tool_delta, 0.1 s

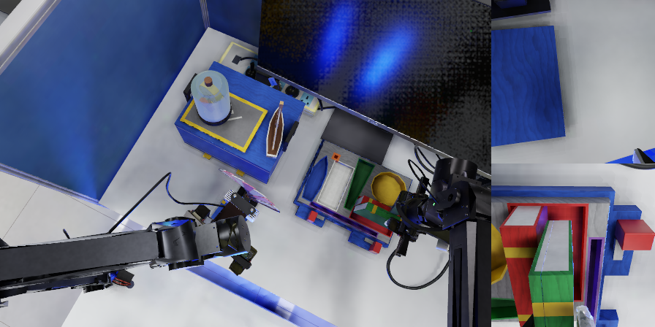R 319 714 82, -9 99 5, -44 0 -90, 18. L -42 736 43, 25 96 14, 76 -10 -64, 86. Camera 828, 0 96 28, 100 0 0

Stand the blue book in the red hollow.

R502502498499501500487 L497484501509506497501
